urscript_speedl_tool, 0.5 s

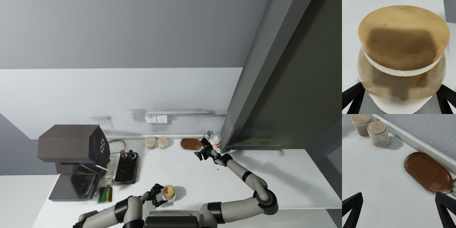R 211 997 596, -55 59 59, 74 0 68, 89. L -48 1180 342, 88 42 21, 23 -1 -97, 89. Camera 1227, 0 72 70, 100 0 0

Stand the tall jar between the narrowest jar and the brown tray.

speedl(in_tool([-0.010, 0.006, -0.009, -0.03, -0.01, 0.01]), a=5) # right
rq_move(2) # right
speedl(in_tool([-0.005, 0.000, 0.002, 0.00, -0.02, 0.00]), a=5) # left
rq_move(17) # left
